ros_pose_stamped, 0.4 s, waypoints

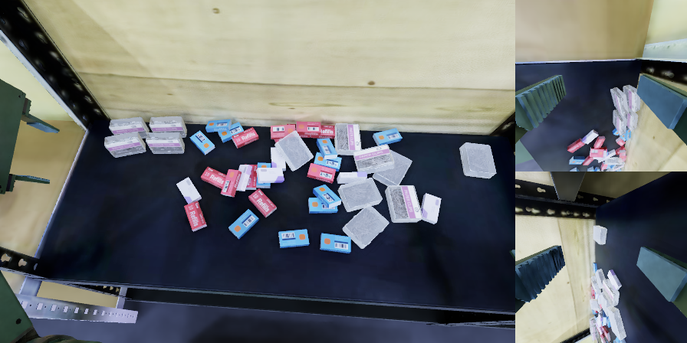R 384 -407 83, 92 0 -40, -40 -3 -92, 86. L 479 395 110, 30 0 -95, 95 -1 30, 86. Camera 233 -5 547, 47 6 -88, 6 -100 -3
right_pose: {position: {x: 0.3840, y: -0.4075, z: 0.0826}, orientation: {x: -0.601, y: 0.582, z: -0.393, w: 0.381}}
right_gripper: {position: 0.0860}
left_pose: {position: {x: 0.4789, y: 0.3953, z: 0.1096}, orientation: {x: 0.702, y: 0.695, z: 0.109, w: 0.108}}
left_gripper: {position: 0.0856}

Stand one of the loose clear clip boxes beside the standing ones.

right_pose: {position: {x: 0.4042, y: -0.4057, z: 0.0815}, orientation: {x: -0.686, y: 0.536, z: -0.402, w: 0.283}}
right_gripper: {position: 0.0643}
left_pose: {position: {x: 0.4787, y: 0.3956, z: 0.1101}, orientation: {x: 0.702, y: 0.695, z: 0.109, w: 0.108}}
